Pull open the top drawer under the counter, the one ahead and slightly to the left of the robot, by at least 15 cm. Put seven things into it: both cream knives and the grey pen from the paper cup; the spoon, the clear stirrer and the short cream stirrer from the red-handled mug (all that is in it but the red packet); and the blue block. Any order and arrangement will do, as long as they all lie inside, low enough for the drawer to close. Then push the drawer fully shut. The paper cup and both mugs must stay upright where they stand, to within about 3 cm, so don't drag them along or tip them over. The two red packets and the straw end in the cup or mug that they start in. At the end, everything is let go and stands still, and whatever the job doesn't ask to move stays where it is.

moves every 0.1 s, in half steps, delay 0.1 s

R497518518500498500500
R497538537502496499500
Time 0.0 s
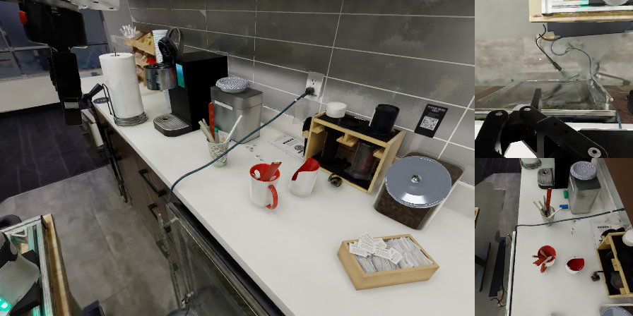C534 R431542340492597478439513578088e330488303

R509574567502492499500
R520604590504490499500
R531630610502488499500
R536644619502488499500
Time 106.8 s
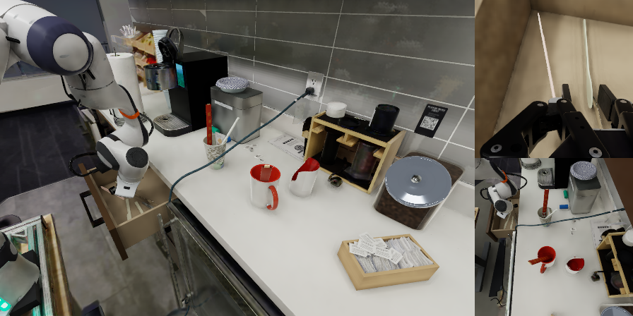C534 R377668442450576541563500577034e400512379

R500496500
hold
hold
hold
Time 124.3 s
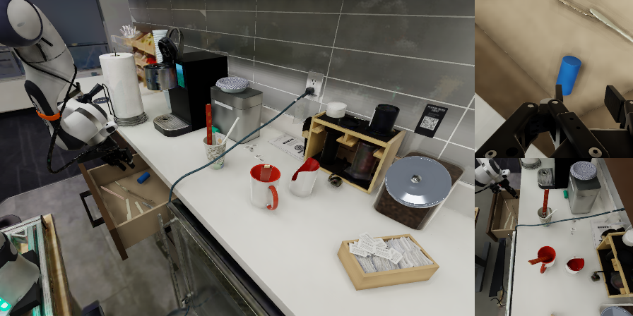C534 R377646457542590513409540511048e371499377

R381386370467462469460
R376408361467464469460
R386428348466462471460
R398438339464460472466
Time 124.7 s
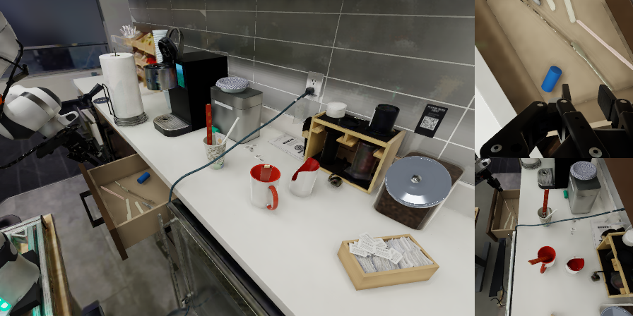C534 R357632439553584511416554488024e362488363

R437454325459454477476
R472462314457450482486
R503502331460454488500
R517536352465458490500
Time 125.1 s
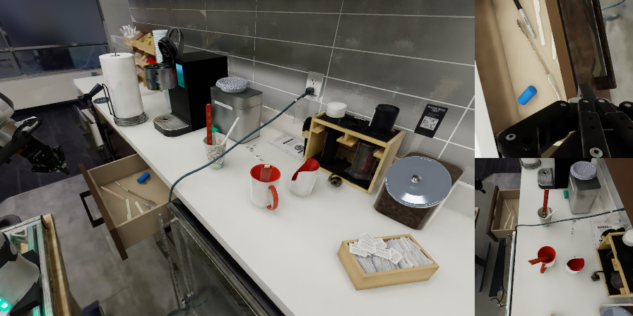C534 R347628413559580508428557460000e356483352

R515578403475472495500
R504610446483480499500
R495630483490490503500
R487648498491498505500
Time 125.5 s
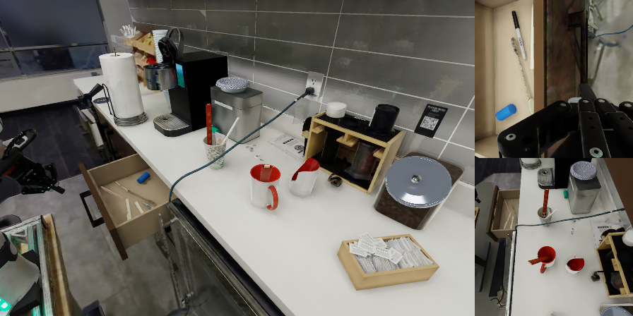C534 R351638400561578511437556446000e355484354

R486652509491502505500
R485652518491504505500
R495622529493502504500
R504594539495502504500
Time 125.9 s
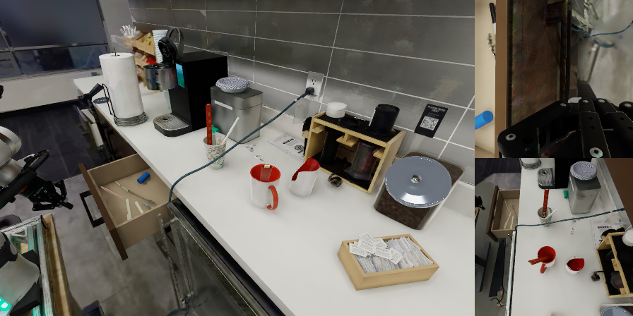C534 R353656399560579509436554445000e356493371

R522564554
R538542567
R560528584
R581522594
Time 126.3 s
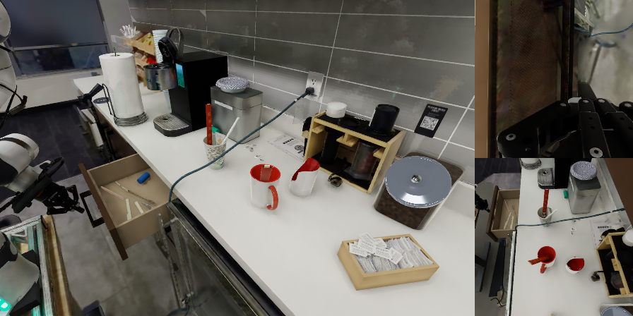C534 R358662405560580508436554446000e358500380

R606514613
R620512625
R626512630
R625512628
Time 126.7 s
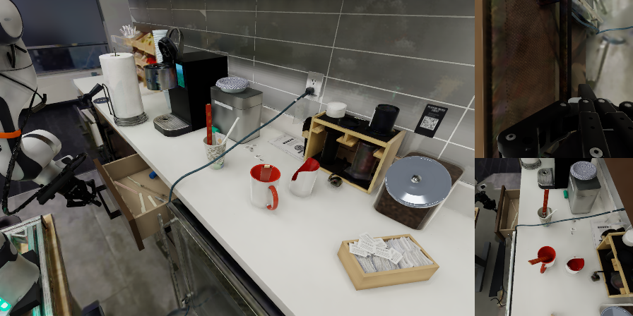C534 R372663417559580507435553446000e364501381

R622512625
R618512624
R606512613
R596512604
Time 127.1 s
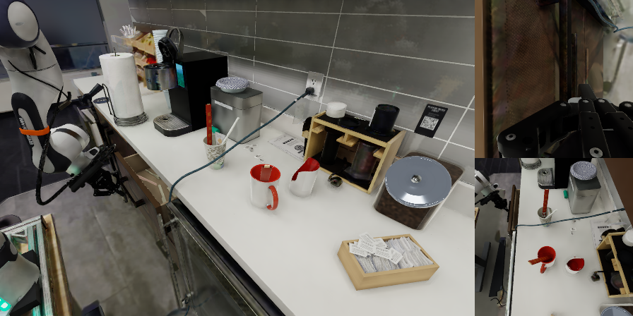C534 R388663431559580507434553446000e371504383

R579514590
R565514578
R550516566
R542516558
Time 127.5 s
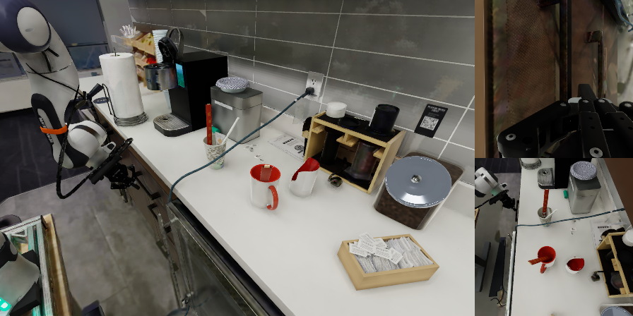C534 R398662439560580507435554447000e375506385

R527516546
R519516538
R512516532
R509514529
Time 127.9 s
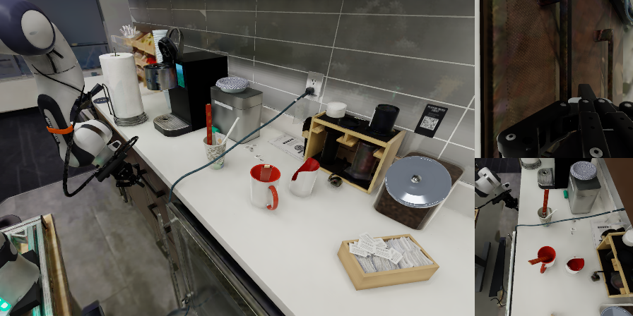C534 R400663442560580507435554446000e376507385

R510514526
R510514526
R510514524
R509510520
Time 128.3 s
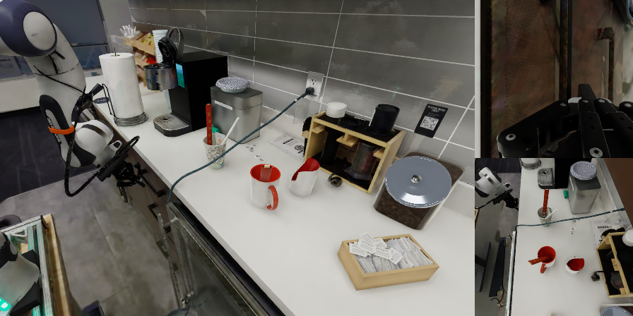C534 R401663443560580507435553445000e377508386

R504506513
R500500506
R501494502
R500492500
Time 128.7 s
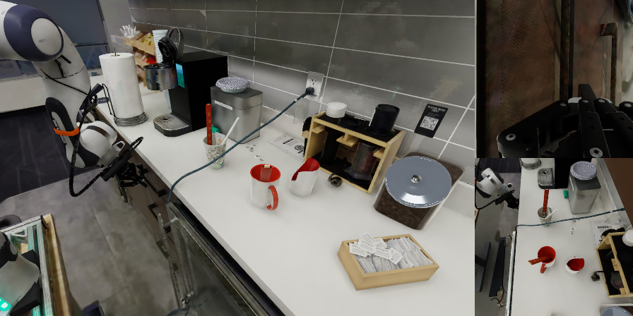C534 R402666445559581507435552444000e378510387

R500490500
R500490500
R500490500
R501490497
R501490497
R501492497
R503492497
R486482483
R471474469
R450446455496500501500
R434422439494502506500
